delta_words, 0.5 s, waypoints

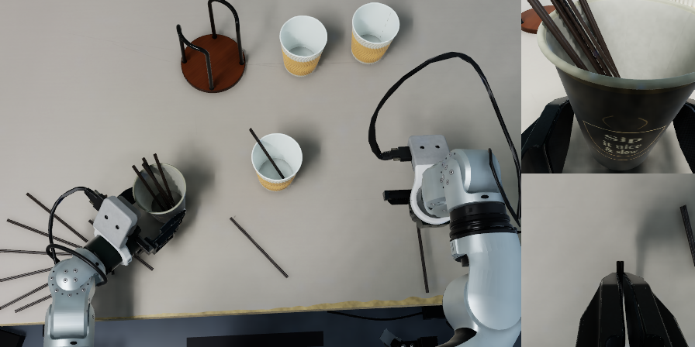R 223 895 245, 1 100 8, 100 -2 4, 3. L -139 898 265, 63 26 73, 76 -1 -65, 61. Camera 939, 0 95 32, 100 0 0

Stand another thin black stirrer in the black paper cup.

R left 2 up 4 away 4 tipaway 0 close 3 L near 1 tipaway 0 close 3
